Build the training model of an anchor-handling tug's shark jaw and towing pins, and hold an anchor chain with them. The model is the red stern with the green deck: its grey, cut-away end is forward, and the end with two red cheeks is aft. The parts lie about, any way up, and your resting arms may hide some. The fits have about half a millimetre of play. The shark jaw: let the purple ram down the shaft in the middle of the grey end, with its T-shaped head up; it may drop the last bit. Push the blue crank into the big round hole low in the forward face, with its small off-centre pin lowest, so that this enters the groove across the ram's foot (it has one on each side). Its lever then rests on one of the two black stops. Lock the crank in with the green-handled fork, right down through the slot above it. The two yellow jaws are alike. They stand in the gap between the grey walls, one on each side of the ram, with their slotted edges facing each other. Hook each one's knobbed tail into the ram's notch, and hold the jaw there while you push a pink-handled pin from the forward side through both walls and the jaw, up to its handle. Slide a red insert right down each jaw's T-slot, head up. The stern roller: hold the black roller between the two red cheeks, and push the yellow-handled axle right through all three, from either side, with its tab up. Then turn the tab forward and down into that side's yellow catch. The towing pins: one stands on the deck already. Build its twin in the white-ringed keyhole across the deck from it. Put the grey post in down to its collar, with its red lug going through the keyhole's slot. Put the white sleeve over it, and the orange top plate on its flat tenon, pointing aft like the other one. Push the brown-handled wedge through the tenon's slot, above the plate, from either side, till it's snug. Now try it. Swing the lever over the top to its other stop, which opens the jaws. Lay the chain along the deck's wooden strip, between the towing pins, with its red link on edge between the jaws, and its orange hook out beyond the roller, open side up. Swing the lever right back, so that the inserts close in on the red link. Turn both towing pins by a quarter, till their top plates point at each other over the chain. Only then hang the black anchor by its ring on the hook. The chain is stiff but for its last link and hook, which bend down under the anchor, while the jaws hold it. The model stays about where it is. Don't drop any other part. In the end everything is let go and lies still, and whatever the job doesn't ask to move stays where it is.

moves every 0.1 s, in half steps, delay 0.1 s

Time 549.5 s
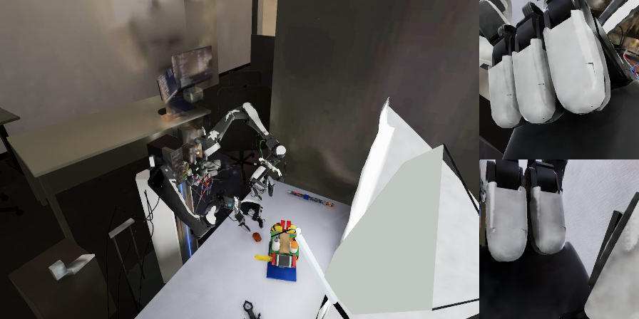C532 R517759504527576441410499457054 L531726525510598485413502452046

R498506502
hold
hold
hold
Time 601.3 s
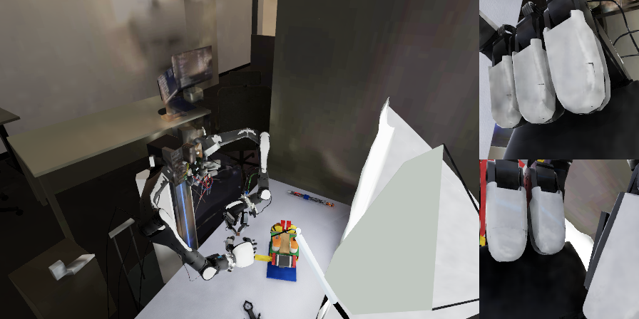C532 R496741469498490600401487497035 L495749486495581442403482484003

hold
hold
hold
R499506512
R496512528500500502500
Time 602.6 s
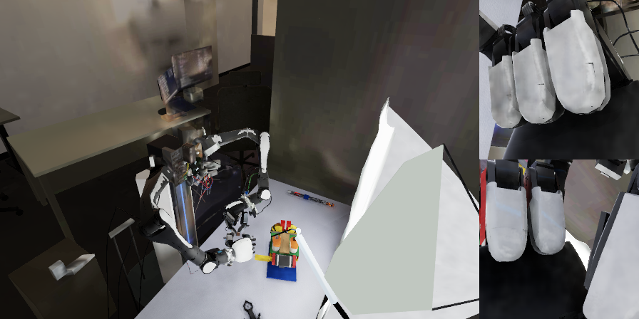C532 R495743476498494600401486497034 L495749486495581442403482484003

R497506516
R499506516
R497504512500500502467
R498502508502500502467
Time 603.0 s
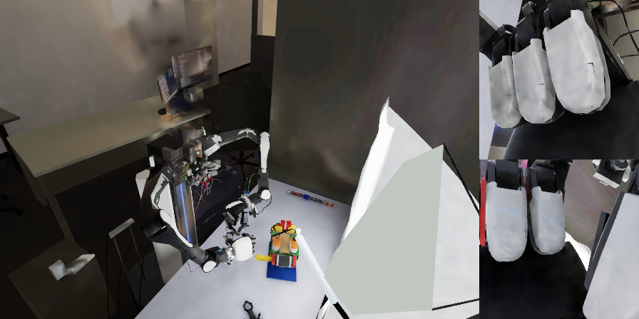C532 R495744479498494600401486497027 L495749486495581442403482484003

R500500502502500500482
R500500500500500500490
R500502500500500500490
R500502500500500500490
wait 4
L500500500500498500520
L500500500500498500520
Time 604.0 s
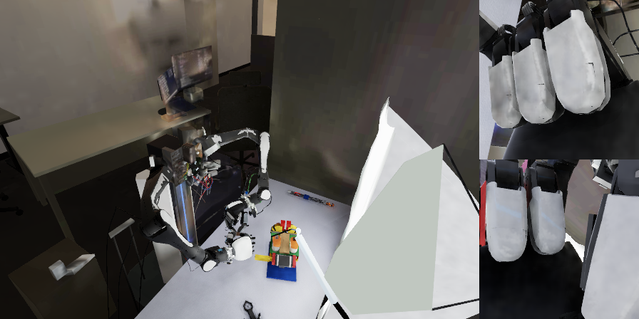C532 R495744479498493600401485497013 L495749486494581442403482484004

L502496509500498500514
L502490521500500500509
L503482533500500500507
L502478537500500500506
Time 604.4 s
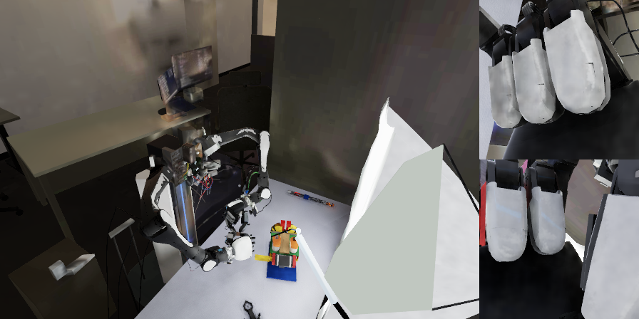C532 R495744480498493600401485497013 L496748488495581442403482483013

L502480535500500500505
L503488523
L502490519
L500490516
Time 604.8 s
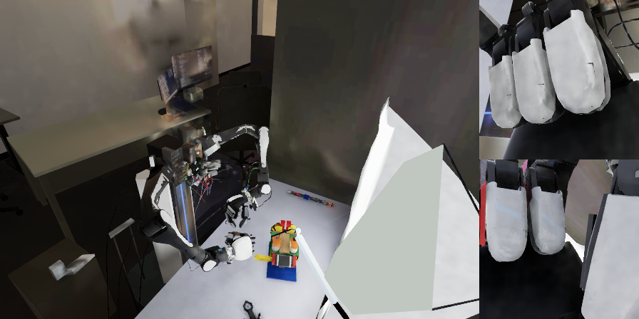C532 R495744480498493600401485497013 L496745494495581442403482483015

L500490516
L500490516
L501492515
L501492515
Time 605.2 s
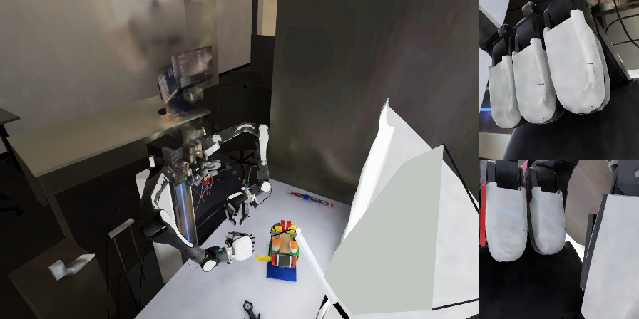C532 R495744480498493600401485497013 L496744497495581442403482483015

L499492512
L498494508
L499496504
hold
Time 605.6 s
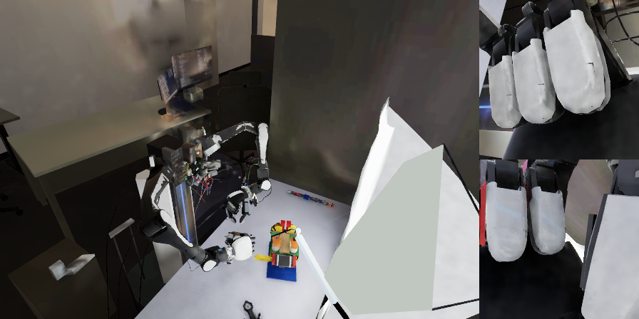C532 R495744480498493600401485497013 L496743498495581442403482483015

hold
hold
L510490508499496494540
L523480517501492488540
L546472512501492486540
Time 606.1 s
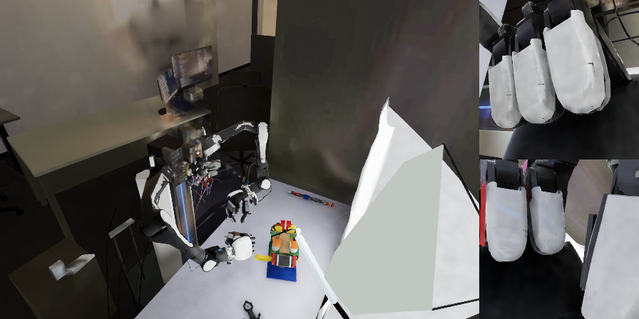C532 R495744480498493600401485497013 L497741499498581441403484482031

L565466504499492485540
L571462495497492487540
L575464492498492489537
L576464490498494489525
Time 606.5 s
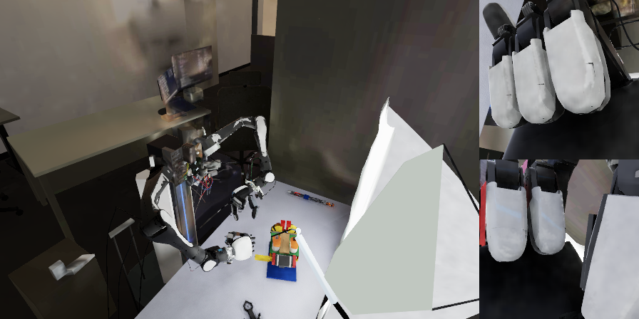C532 R495744480498493600401485497013 L507735500506581442403491477072

L576462488496494489516
L549476492498496491510
R503492503504502501490 L549476492498496491507
R509486506508502500490 L558472488500496492505
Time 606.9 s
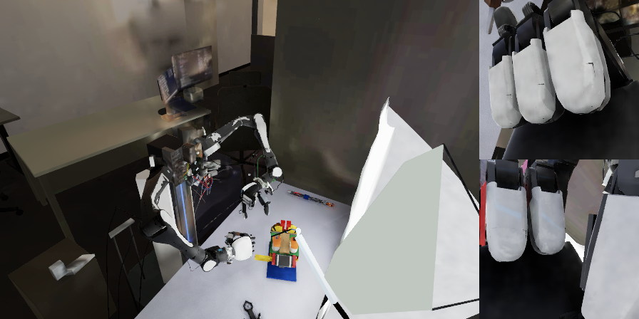C532 R495744479498493600401485497013 L519730498512580441404496474088

R511484506510504500490 L571464485498494491500
R509488504506502499490 L550476488498496491500
R513484505510504500490 L546478488498496491500
R521476509515506499490 L555474483498496489500
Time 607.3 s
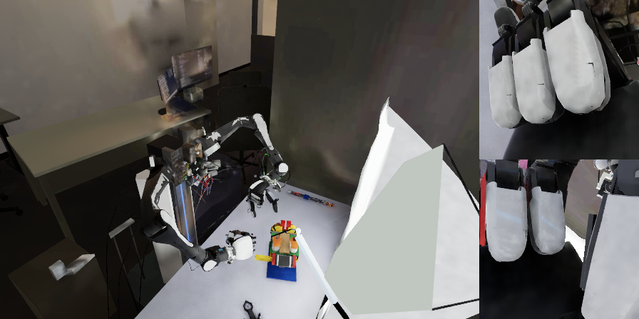C532 R496742480500488599401485498013 L529725496517579442404500471089

R523474509516506500490 L566468480496494489500
R526468512520506500490 L572468481497492487500
R528464514522506501490 L570470481499492485500
R527462516525506499490 L570468479499492485500
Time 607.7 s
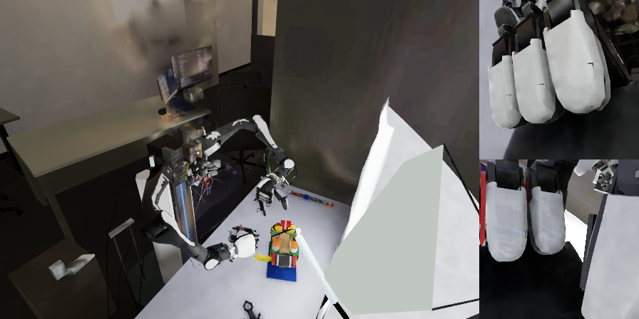C532 R500736482505476597401484501013 L541719493525578443406506467089

R516476512515504499490 L544478485498496489500
R516478512515504499490 L544482485499496487500
R520470511522504501490 L557480484499494485500
R524462513527504500490 L571474477498494483500
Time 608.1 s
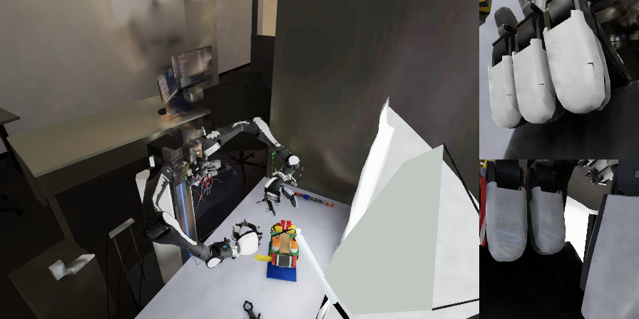C532 R504731483508464593401483502013 L551715491534575444408514463089

R516476512515502499490 L549482484499494487500
R517478508515504499490 L545486483499494485500
R519470508520504500490 L555484481500494484500
R522464511525504499490 L571480477500492480500
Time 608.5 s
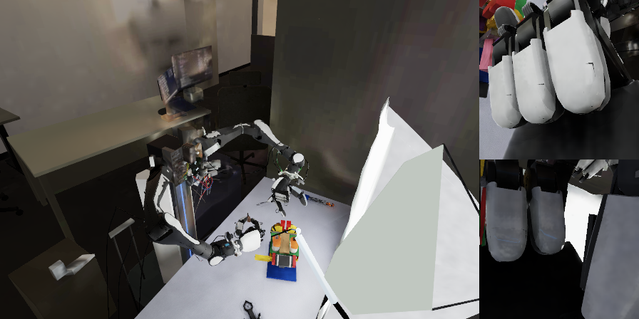C532 R508725485511452587402483503013 L561712488543571445411523460089

R514474509516502500490 L551486483501494486500
R512474511516500500490 L547488480499494485500
R514468509522502501490 L560488478500494480500
R518462512527502500490 L571486475499492477500
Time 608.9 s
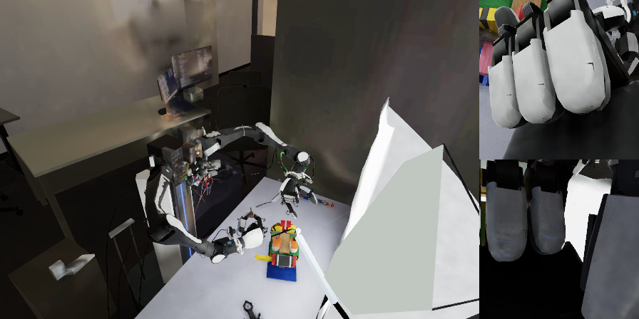C532 R510721486512442581402482502013 L571710485552567447416531456089

R512476511516500500490 L547490482499494485500
R512476511516500500490 L545490481501496486500
R517468506524502501490 L560488480500494482500
R517464506526502502490 L564486477500494482500
